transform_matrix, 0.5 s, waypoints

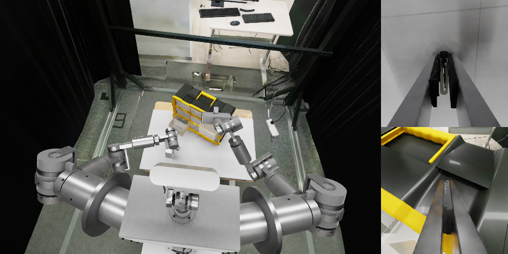R 607 -109 318, 80 6 -60, 6 -100 -1, 0. L 440 140 12, 0 0 -100, -100 9 0, 8. Camera -170 -16 1394, 52 3 -86, 11 -99 3
right matrix: 0.603 0.063 0.795 0.607 0.031 -0.998 0.056 -0.109 0.797 -0.009 -0.603 0.318; gripper: 0.000
left matrix: -0.086 -0.996 -0.002 0.440 -0.996 0.086 0.005 0.140 -0.004 0.003 -1.000 0.012; gripper: 0.008

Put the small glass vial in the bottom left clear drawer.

right matrix: 0.603 0.063 0.796 0.607 0.031 -0.998 0.056 -0.109 0.798 -0.009 -0.603 0.318
left matrix: 0.018 -0.999 0.029 0.456 -0.999 -0.019 -0.041 0.138 0.041 -0.028 -0.999 0.081; gripper: 0.004
